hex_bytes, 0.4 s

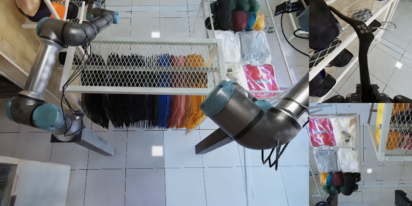R 557 646 642, 0 88 47, -100 0 1, 87. L -457 1190 1230, -28 82 49, 80 -7 59, 18. Camera 1338, 0 94 35, 100 0 0

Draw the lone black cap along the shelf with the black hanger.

8008008008008008000046F782E7238DE80D6ACFF7
